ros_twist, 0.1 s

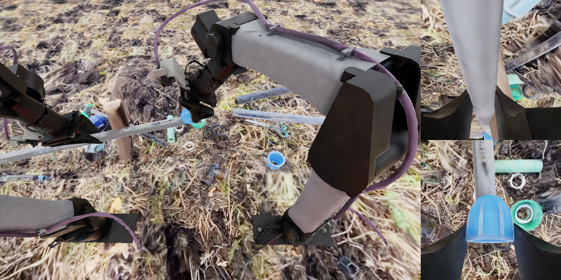R 299 4 415, -9 64 -77, 99 16 1, 52. L 238 298 363, 4 -20 -98, 99 16 1, 23. Camera -13 -53 818, 48 1 -88, 1 -100 -1

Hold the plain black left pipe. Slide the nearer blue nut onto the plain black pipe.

right_twist: {linear: {x: 0.002, y: -0.003, z: -0.012}, angular: {x: 0.34, y: 0.07, z: -0.01}}
right_gripper: {position: 0.036}
left_twist: {linear: {x: 0.000, y: 0.000, z: 0.000}, angular: {x: 0.00, y: 0.00, z: 0.00}}
left_gripper: {position: 0.012}
